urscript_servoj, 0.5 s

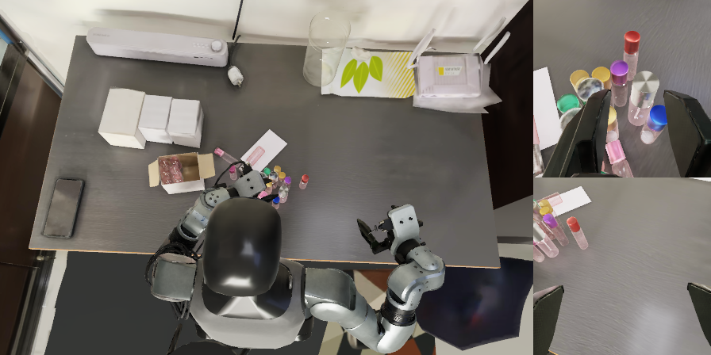R joints 10 -38 -66 -49 16 74 85, 174 -265 187, 71 38 -59, 42 -90 -8, 82. L joints -27 21 -20 -47 -9 74 -35, 237 -24 114, 39 -79 -48, -89 -45 1, 35. Camera -27 -22 1052, 30 1 -95, 8 -100 1
servoj([0.1757, -0.6547, -1.1591, -0.8521, 0.2842, 1.2992, 1.4759]) # right
rq_move(0) # right
servoj([-0.4689, 0.3619, -0.3472, -0.8282, -0.1570, 1.2984, -0.6195]) # left
rq_move(147) # left

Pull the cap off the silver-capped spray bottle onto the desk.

servoj([-0.6209, 0.7315, -0.4887, -0.7242, -0.8996, 0.9877, -0.0641]) # left
